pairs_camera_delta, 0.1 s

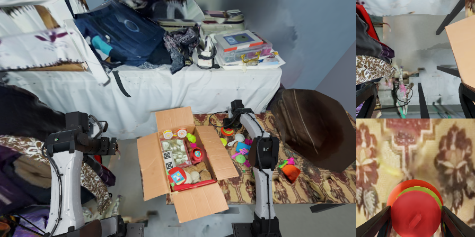R 335 53 1049, -2 32 95, 100 -5 4, 58. L -312 122 670, 1 24 97, 100 -1 0, 98. Camera 882, 0 -65 -76

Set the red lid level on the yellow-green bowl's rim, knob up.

R: position x=+1 y=+10 z=+10 rotation rx=-0.9 ry=+0.1 rz=+0.0 grip=-7 | L: position x=+0 y=+0 z=+0
